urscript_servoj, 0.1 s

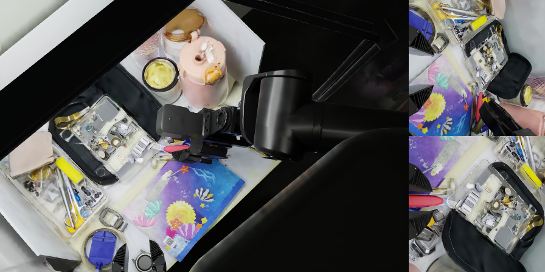R joints 1 -24 36 -104 -6 55 12, 334 -81 53, 35 35 -87, 70 -71 0, 27. L joints 2 56 -72 -107 34 -6 30, 230 111 95, 65 -44 -62, -56 -83 0, 41. Camera 144 26 1007, 17 -16 -97, -68 -74 0
servoj([0.0184, -0.4193, 0.6343, -1.8212, -0.1039, 0.9552, 0.2135]) # right
rq_move(183) # right
servoj([0.0306, 0.9726, -1.2528, -1.8645, 0.5891, -0.0982, 0.5315]) # left
rq_move(143) # left

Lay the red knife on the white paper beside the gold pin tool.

servoj([0.0122, -0.4133, 0.6388, -1.8073, -0.0992, 0.9455, 0.2158]) # right
rq_move(142) # left
